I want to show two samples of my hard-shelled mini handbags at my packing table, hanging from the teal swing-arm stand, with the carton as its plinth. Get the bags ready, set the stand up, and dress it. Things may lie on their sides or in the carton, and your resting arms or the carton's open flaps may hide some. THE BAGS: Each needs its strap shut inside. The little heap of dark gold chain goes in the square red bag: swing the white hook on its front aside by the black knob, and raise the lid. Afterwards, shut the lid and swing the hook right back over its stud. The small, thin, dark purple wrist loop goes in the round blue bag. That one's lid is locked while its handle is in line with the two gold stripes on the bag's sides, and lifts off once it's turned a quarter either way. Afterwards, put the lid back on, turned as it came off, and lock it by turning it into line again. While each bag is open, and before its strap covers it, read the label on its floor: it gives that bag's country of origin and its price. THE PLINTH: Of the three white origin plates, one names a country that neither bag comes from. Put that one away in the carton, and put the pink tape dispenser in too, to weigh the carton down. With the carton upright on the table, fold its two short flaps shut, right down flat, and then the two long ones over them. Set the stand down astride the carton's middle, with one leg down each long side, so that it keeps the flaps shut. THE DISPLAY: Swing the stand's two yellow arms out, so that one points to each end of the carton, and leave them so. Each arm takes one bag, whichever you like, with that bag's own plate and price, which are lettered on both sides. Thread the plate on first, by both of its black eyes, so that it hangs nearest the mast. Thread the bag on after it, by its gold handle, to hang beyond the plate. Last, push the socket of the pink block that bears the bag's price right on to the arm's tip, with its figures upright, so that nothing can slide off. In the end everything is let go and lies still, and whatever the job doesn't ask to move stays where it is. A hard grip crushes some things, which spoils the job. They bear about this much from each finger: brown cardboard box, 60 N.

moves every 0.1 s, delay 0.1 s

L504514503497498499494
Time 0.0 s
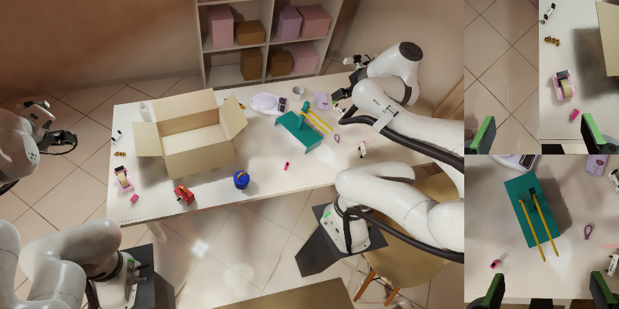C554 R613677446488589543597500526085e636630299 L354675384489588547597499525085e407631243

L508528506495497497494
L512541509493495496500
L511537510494495496500
L513538512494495496500
L514539514494494495500
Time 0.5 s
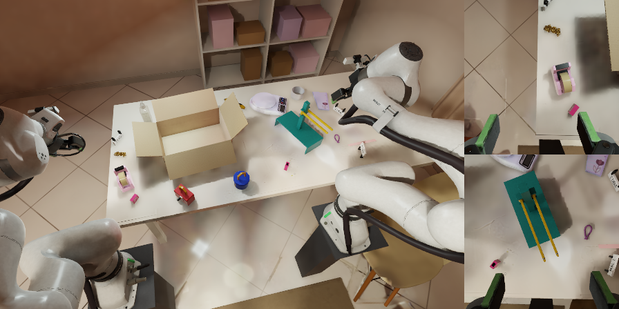C554 R613677446488589543597500526085e636630299 L356685384490591540596498527079e406627247

L516543515493493495500
L514536513495494496500
L515537514495494496500
L516539514494494495500
L518543515494493495500
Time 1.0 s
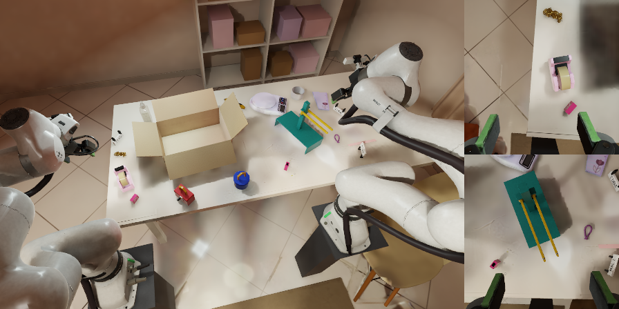C554 R613677446488589543597500526085e636630299 L359699387492595531594497533079e404619256

L516536513495495496500
L517538514495494496500
L517539514494494496500
L519544515493493495500
L517536513494494496500
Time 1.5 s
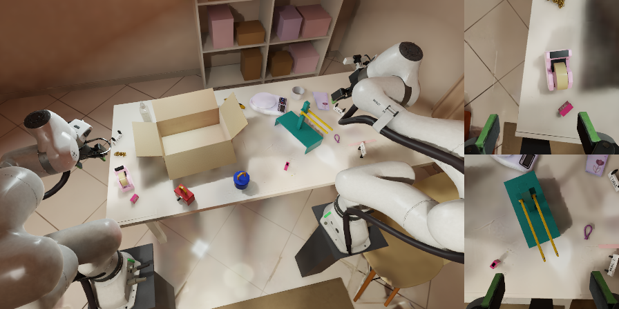C554 R613677446488589543597500526085e636630299 L363713390494597522592497539079e401612269

L517537515494494496500
L517538516494494496500
L518542518493493496500
L516534516494494496500
L516537517494494496500
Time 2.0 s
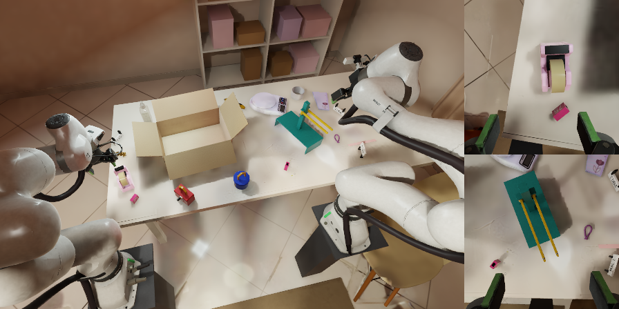C554 R613677446488589543597500526085e636630299 L368727392496599512590498545079e397606284

L517539518494493496500
L517540518493493497500
L515535516494494497500
L511532515496495498500
L507527513497496499500
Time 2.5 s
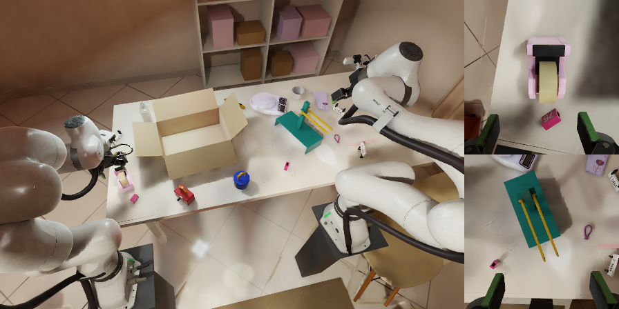C554 R613677446488589543597500526085e636630299 L373741396499600503587499550079e392604302

L504523510498497499500
L503519508
L501515507
L501512507500498501500
L501510506
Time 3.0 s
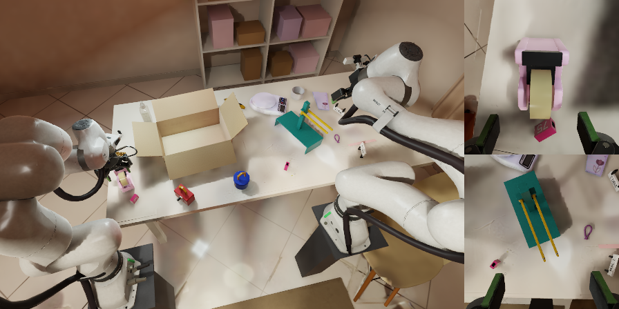C554 R613677446488589543597500526085e636630299 L374749397502600500586499552079e389604313

L501509506
L501509506
L500508506
L500505505
L500503505
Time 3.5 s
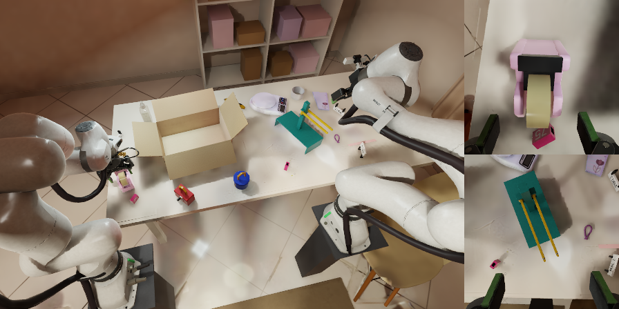C554 R613677446488589543597500526085e636630299 L375753398501600499585499552079e387605317

L500500505
L500499504
L499499504
L499499504
L500499503
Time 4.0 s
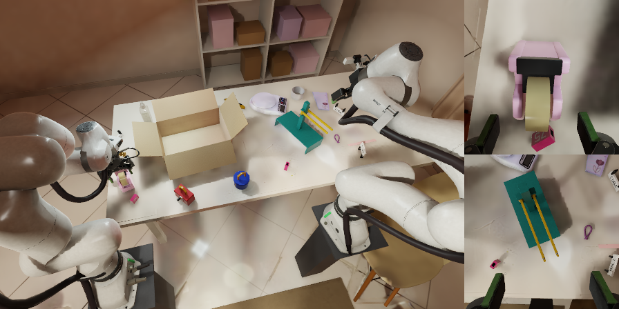C554 R613677446488589543597500526085e636630299 L375753398501600500585499553079e387605318

L500499502
hold
hold
hold
hold
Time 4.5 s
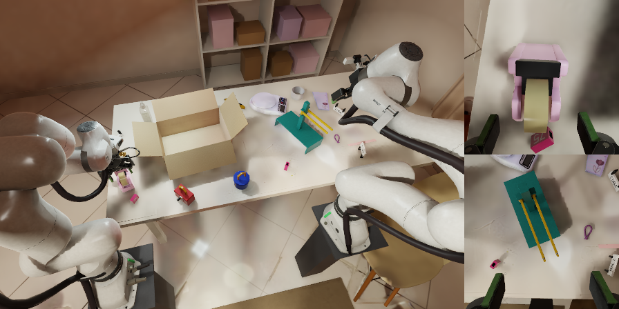C554 R613677446488589543597500526085e636630299 L375753399500600500585500553079e387605319

L498508500499503500500
L497515501499505500500
L496519501499507500500
L496518501499506499500
L497516501499505499500
L497514501499504499500
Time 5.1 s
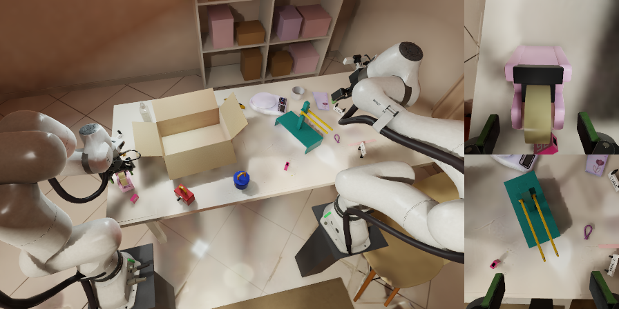C554 R613677446488589543597500526085e636630299 L374757399500600500587500550079e385606323

L497512501500503500500
L497511501
L497511501
L497511500
L497509500
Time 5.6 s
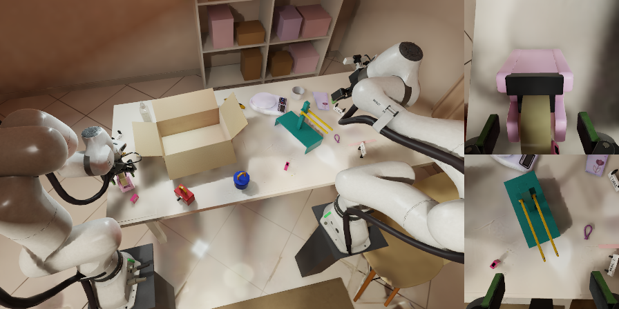C554 R613677446488589543597500526085e636630299 L374762399500600500588500548079e383608327

L497506500
L497503500
L496501500
L496501500
L497501499
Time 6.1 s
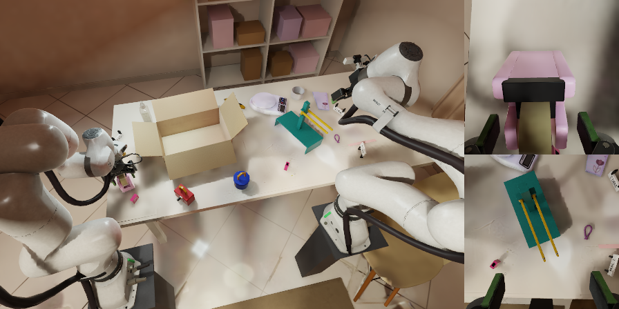C554 R613677446488589543597500526085e636630299 L374763399500600500588500548079e382609329

hold
hold
L502500500
L502500500
hold
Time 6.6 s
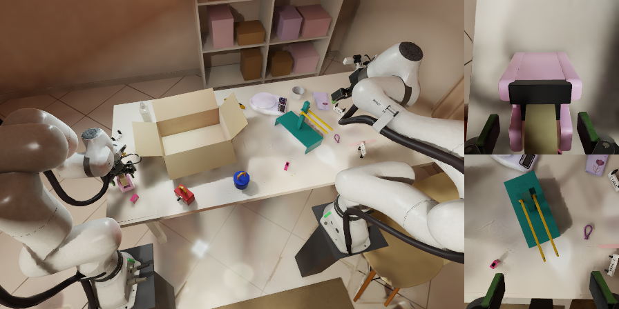C554 R613677446488589543597500526085e636630299 L373764399500600500588500548079e382609329

hold
hold
hold
L500500500500500500460
L500500500500500500460
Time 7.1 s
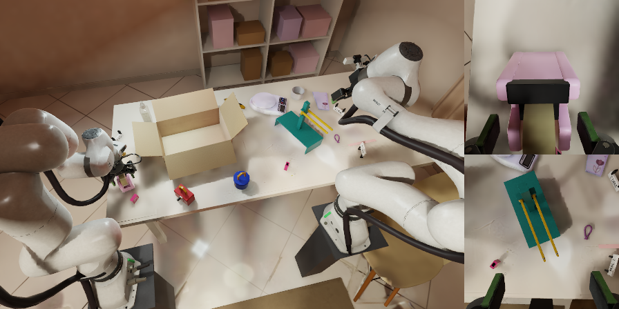C554 R613677446488589543597500526085e636630299 L374764399500600500588500548078e382609329

L500500500500500500460
L500500500500500500460
L500500499499500499460
L500500499499500499460
L500500499499500499460
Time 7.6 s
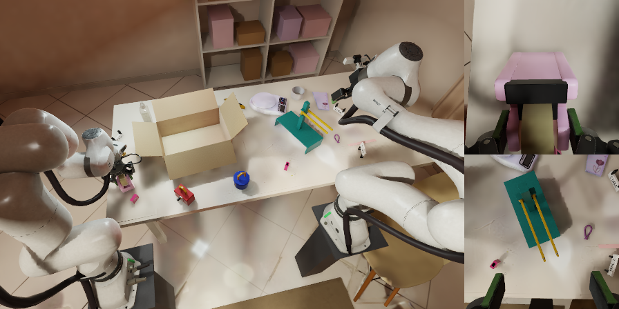C554 R613677446488589543597500526085e636630299 L374763399500600500588500547058e382609329

hold
hold
hold
hold
hold
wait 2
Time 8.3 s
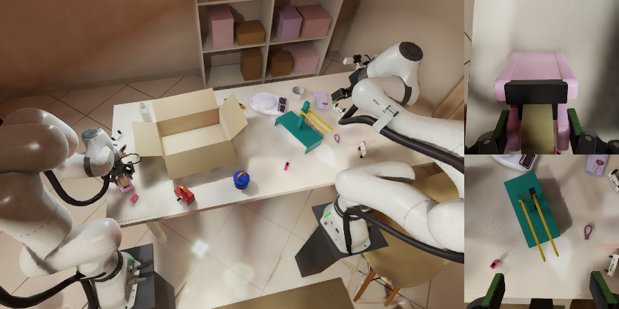C554 R613677446488589543597500526085e636630299 L374763399500600499588500548058e382609329

hold
L500479500
L500459500
L500435500
L499415502503500502490
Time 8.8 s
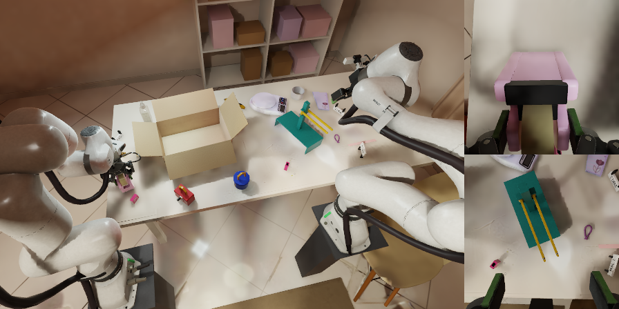C554 R613677446488589543597500526085e636630299 L374761399502600496588500548058e383608327

L499427502504500503490
L499423500505500503490
L501422498504500503490
L502415499503500502490
L503408501504499502490
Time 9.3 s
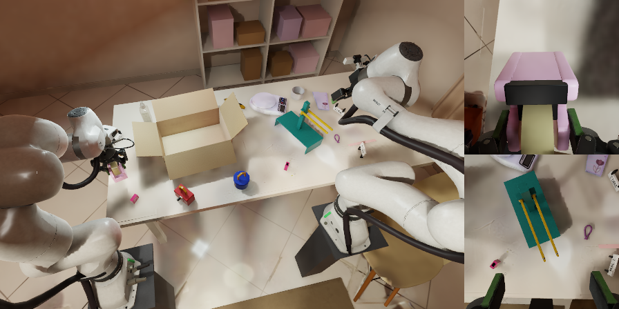C554 R613677446488589543597500526085e636630299 L373737399502600496588501548058e391604308

L503429502504499502490
L512432508505499502490
L521435514504499501490
L531446522503499501490
L536455528503498501490
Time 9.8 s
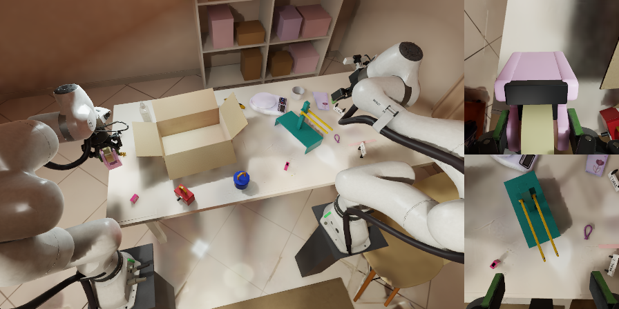C554 R613677446488589543597500526085e636630299 L377713401502600497588500548058e396604294

L539467531502496502490
L530478525502496502490
L530486528501496501490
L531491531501496501490
L536493534501495501490
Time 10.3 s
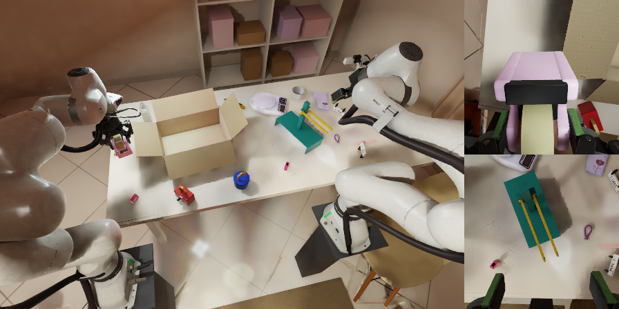C554 R613677446488589543597500526085e636630299 L389705409501600498588500547058e397604295

L531493530502495501490
L532493532502496501490
L532492533502496501490
L535492536502496502490
L529492532502496502490
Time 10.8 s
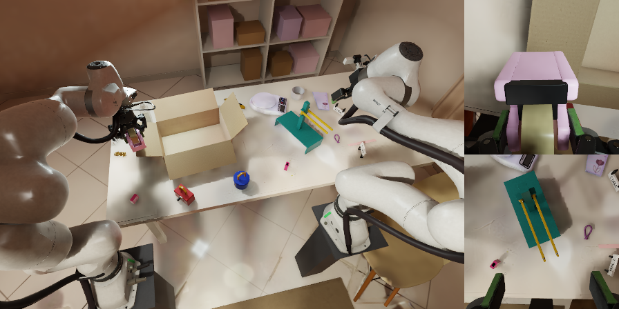C554 R613677446488589543597500526085e636630299 L402705417502600497588499548058e395604304

L529495533502496503490
L529498534502496503490
L531500537502496504490
L526499532502496504490
L527503534503496504490
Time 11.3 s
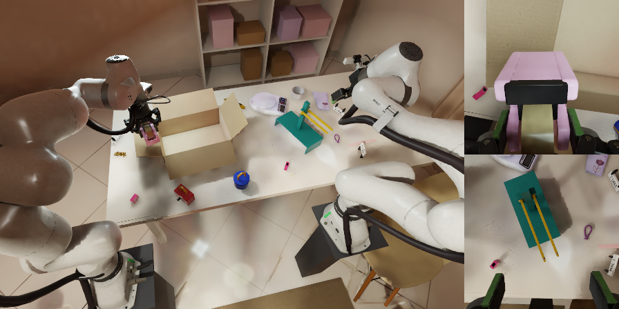C554 R613677446488589543597500526085e636630299 L415706426503600497587499549058e394605315

L527507535503496504490
L530510537503496504490
L525508534504496503490
L526513535504496503490
L526517536505496503490
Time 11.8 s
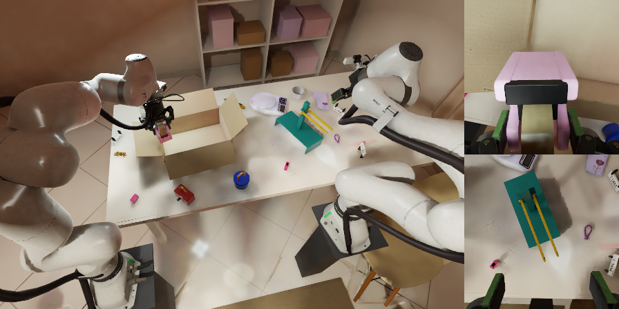C554 R613677446488589543597500526085e636630299 L426711433503600495587500550058e393608327

L528520538505496503490
L524516534505496503490
L525519534505497502490
L526521535506497502490
L528524536506496503490
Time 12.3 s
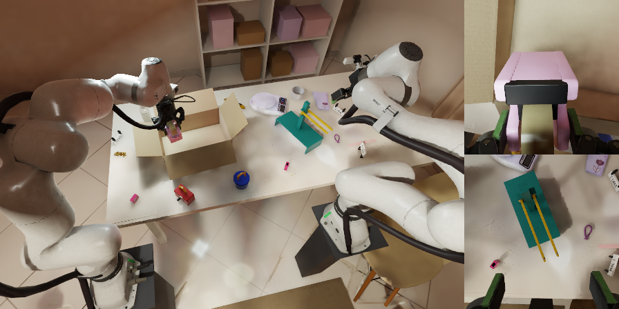C554 R613677446488589543597500526085e636630299 L435720440502600494586501551058e393613339

L524519532506496503490
L525521533506496502490
L526522535506497502490
L527525537506497503490
L522520533506497503490
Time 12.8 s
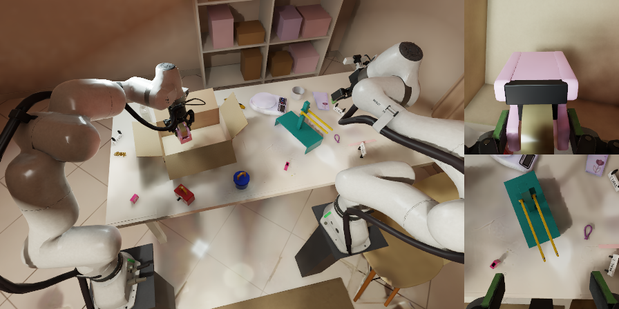C554 R613677446488589543597500526085e636630299 L444729446502600494586501551058e394620349

L520525531506496503490
L518530530506496502490
L516532529506496503490
L513538526506497503490
L510539523506497503490
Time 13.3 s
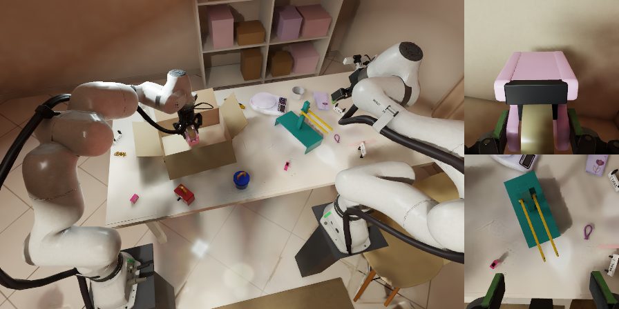C554 R613677446488589543597500526085e636630299 L451741452502600493585501552058e397628359

L507536520507497503490
L504530518507498502490
L502523516507498503490
L501517515507498503490
L501512515507498503490
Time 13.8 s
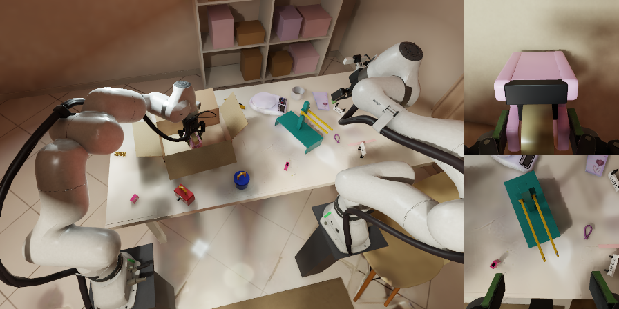C554 R613677446488589543597500526085e636630299 L453756454503600493585501552058e399635365

L501508514507498503490
L501506514507498503490
L501505513506498503490
L501504513506498503490
L501504513506498503490
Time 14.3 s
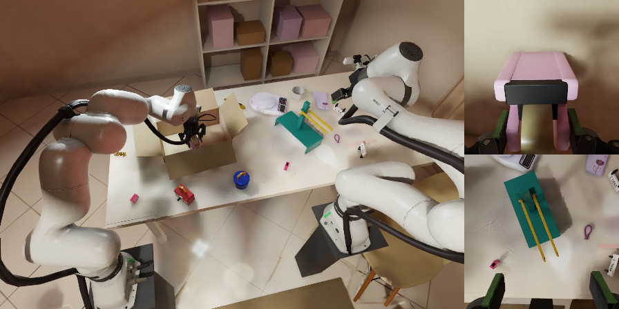C554 R613677446488589543597500526085e636630299 L453761454502600493585501552058e400638367

L501506513507498503490
L501506513507498503490
L501506513507498503490
L500506513506498502490
L500505513506498502490
L500505513506498502490
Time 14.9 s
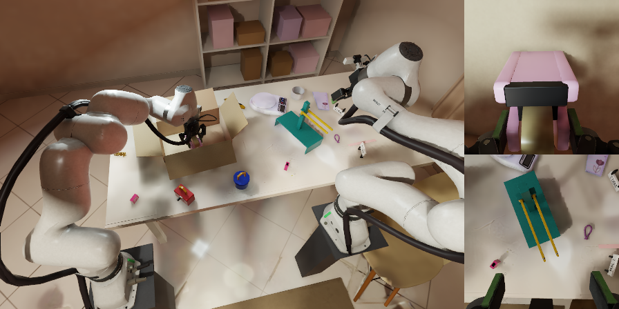C554 R613677446488589543597500526085e636630299 L454761454502600494585502553058e400638367

L500505513506498502490
L500504511505498502490
L500503509504499502490
L500503506503499501490
L500503503
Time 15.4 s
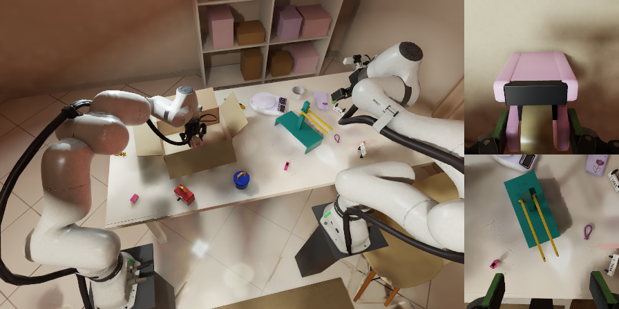C554 R613677446488589543597500526085e636630299 L454762457500600498584501554058e401638367

L500503502
L499503501
L499503501
L499503501
L499503501
L499503501
L499503501
L499503501
L499503501
L499503501
L499503501500500500521
L500503501500500500521
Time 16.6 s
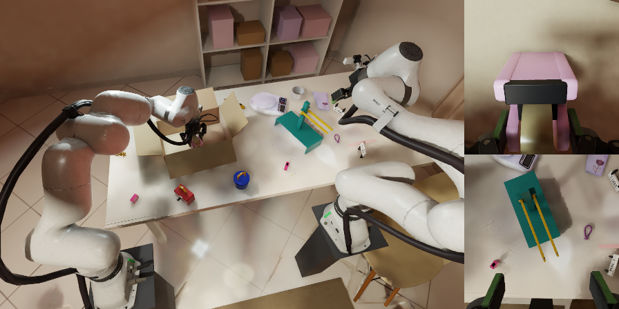C554 R613677446488589543597500526085e636630299 L454762457500600499584501554058e401639367

L499503501500500500521
L500502498499500500515
L501499496499501500505
L501496495
L501495496
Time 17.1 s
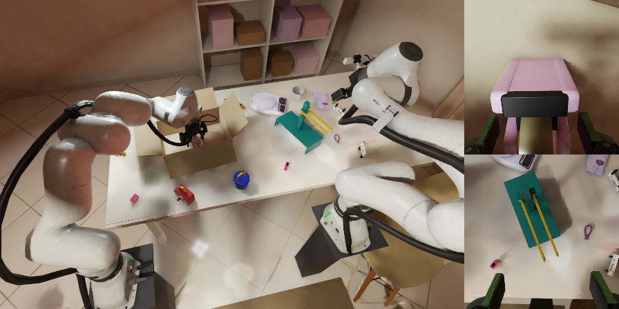C554 R613677446488589543597500526085e636630299 L453764458500600500584500555079e402640368

L501495496
L500495496
L499495496
L499496496
L498497496
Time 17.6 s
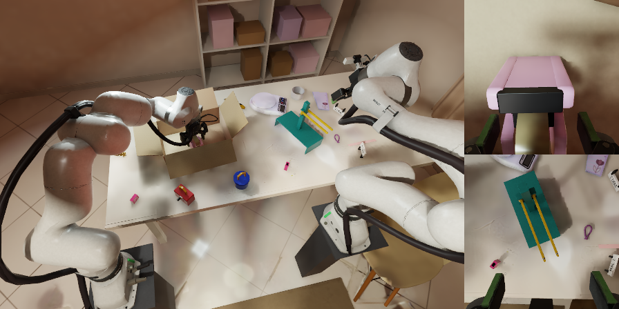C554 R613677446488589543597500526085e636630299 L454763458500600500584500554079e402640368

L497498495
L497499495
L497481496
L498461497
L497443498
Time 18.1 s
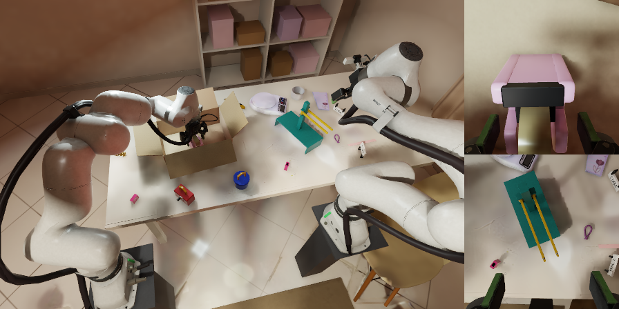C554 R613677446488589543597500526085e636630299 L454761458499600500584501554079e401638366

L497432497500500497500
L492427495501501494491
L487427493501502491491
L478429489502503488481
L471431487503504486488
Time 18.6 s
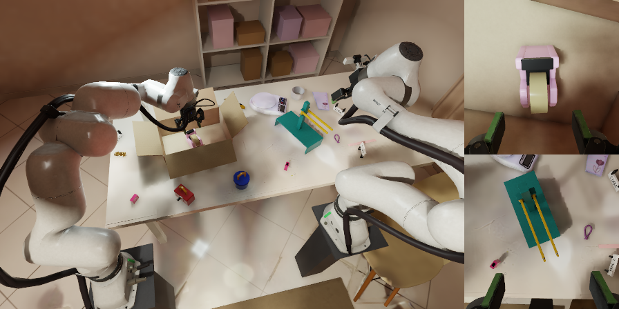C554 R613677446488589543597500526085e636630299 L452736458504600502585496553068e398627357

L459439482505505484477
L449446479506505482487
L447463479507504483475
L448477482508503485485
L453487484509503487488
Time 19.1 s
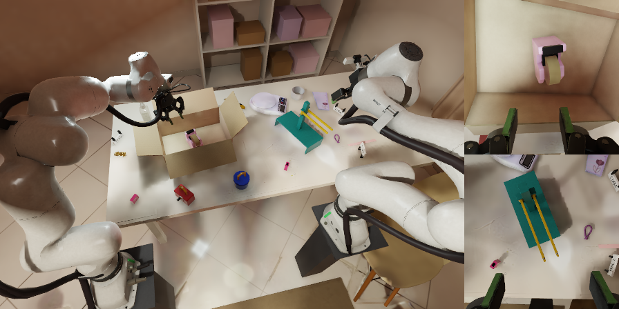C554 R613677446488589543597500526085e636630299 L435714453523597504585478547041e390614341

L469493489507502491495
L470496491507502491490
L469496493508502491490
L463496493508502490493
L467496497508501492500
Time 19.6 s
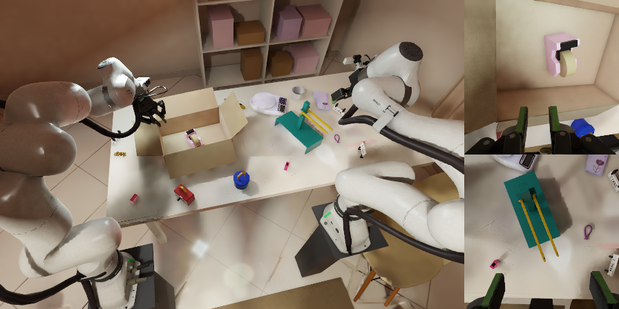C554 R613677446488589543597500526085e636630299 L421713446535593507584465543022e387609331

L464495496508500492490
L463495496508501491490
L459494494508501490491
L467494495506501492500
L466496494506501491488
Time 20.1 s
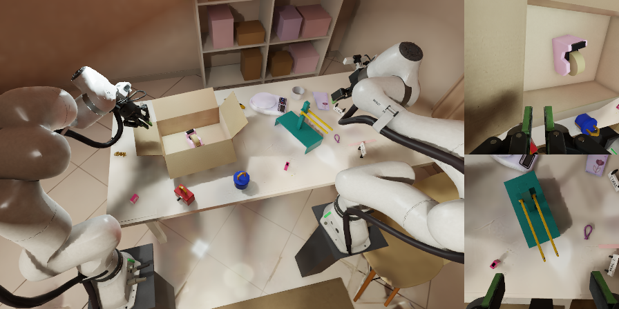C554 R613677446488589543597500526085e636630299 L406713443544589513580455538012e386607326

L466498493506502490487
L462500492507502489489
L468500495506501491500
L468505496507501491500
L469510497507502490500
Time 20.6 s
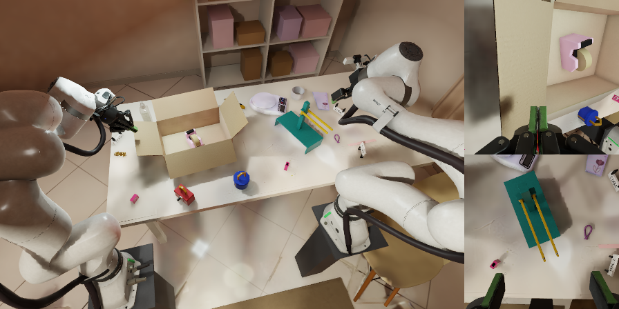C554 R613677446488589543597500526085e636630299 L392715438553583516576445534000e383607324

L467515496508502488500
L473513500506502490500
L473520502506501490500
L474525504507501489500
L473530503508502488500
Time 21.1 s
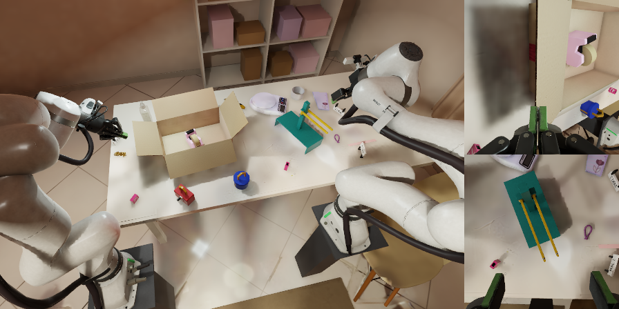C554 R613677446488589543597500526085e636630299 L381721433561577519571436529000e378608326

L477526505506501490500
L485529508506501491500
L495530513505500492500
L506527518505500494500
L511525521504499496500
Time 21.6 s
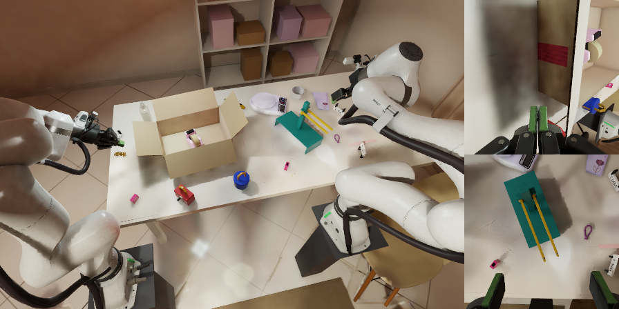C554 R613677446488589543597500526085e636630299 L376731430569570521565428524000e371611332

L514523524503499498500
L516522526503498499500
L519515527503498500500
L521509527503498500500
L522491527503498500500
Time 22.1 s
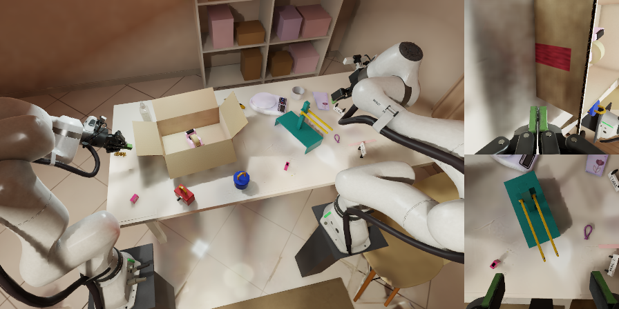C554 R613677446488589543597500526085e636630299 L383738432571567520563426523000e369614336

L523476527503498501500
L523465527502497502500
L524457526501496503500
L527455524499495508500
L530455523497496512500
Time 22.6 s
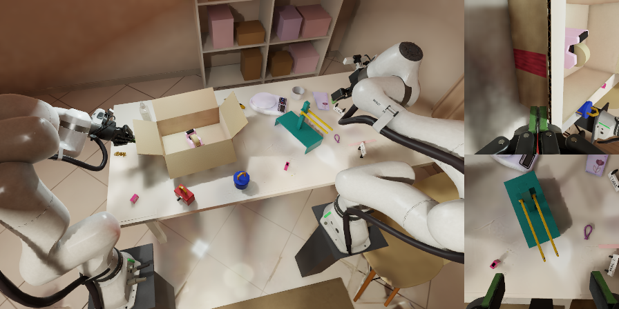C554 R613677446488589543597500526085e636630299 L392731437571568520564426520000e374612335

L531463521495496519500
L531469520493497523500
L531477521493496526500
L531481523493496526500
L532488525493496526500
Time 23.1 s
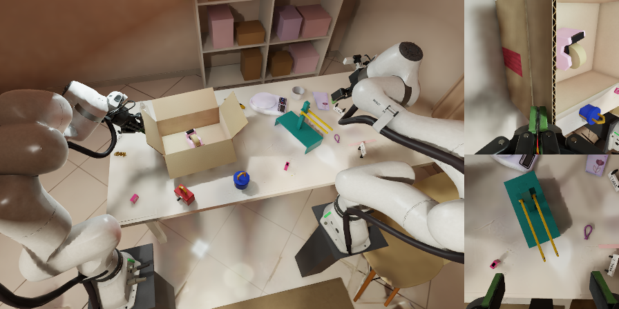C554 R613677446488589543597500526085e636630299 L405719441552584513580446525000e384608328

L534492527494496526500
L538499529495496524500
L542506533495496521500
L533508530497496513500
L533517530497497509500
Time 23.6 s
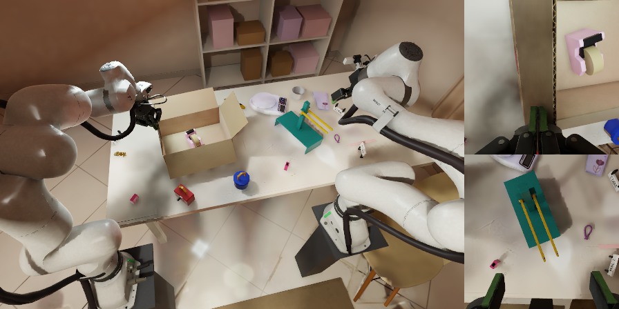C554 R613677446488589543597500526085e636630299 L417717444520598506593479529000e389609330

L531523529497497507500
L524520526497497505500
L527526525497497505500
L526529524498497505500
L521526523498497505500
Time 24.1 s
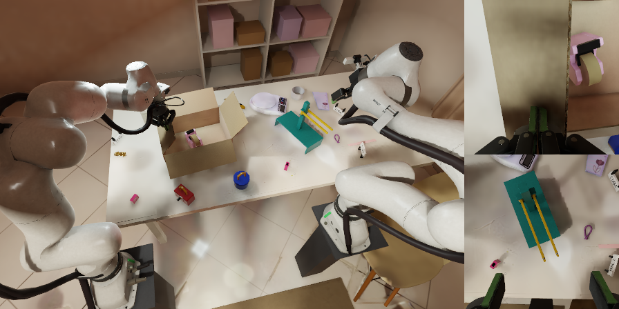C554 R613677446488589543597500526085e636630299 L427724448510599503595489530000e390613340

L518527521499497503500
L514526520499497502500
L510525519499497502500
L509522519500497502500
L508519518
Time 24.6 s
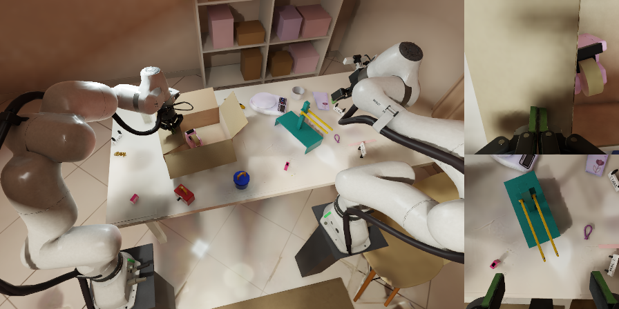C554 R613677446488589543597500526085e636630299 L432733450506600500595495530000e391617347

L507517517
L506515517
L506515517502498500500
L506515517503498499500
L506515517503498499500
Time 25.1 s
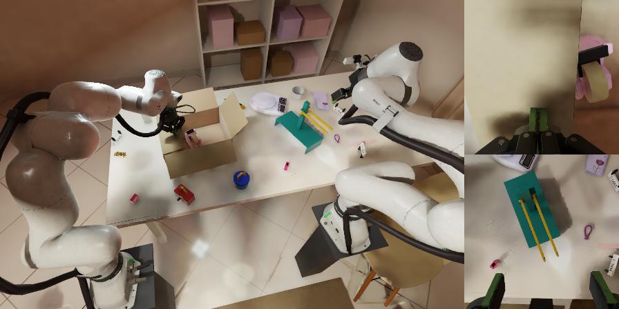C554 R613677446488589543597500526085e636630299 L433737450504600498595496530000e392620350

L506513517503498499500
L505511516503498500500
L505508516503498500500
L505506516503497500500
L505505516503497500500
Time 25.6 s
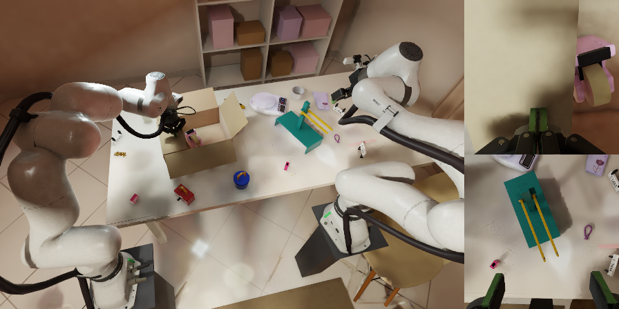C554 R613677446488589543597500526085e636630299 L433739450505600498595496530000e392621351

L505505516503497500500
L504505513
L503505510
L502505506
L501505503
